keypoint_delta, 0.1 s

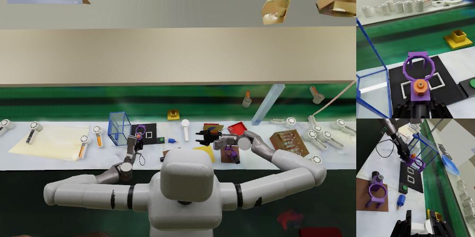R 112 1032 502, -92 32 25, 0 -61 79, 32. L -253 1147 538, 12 41 90, 98 9 -17, 30. Camera 1234, 0 85 52, 100 0 0

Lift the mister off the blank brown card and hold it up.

R500500500500503496500497504 L510499503445505505503512489
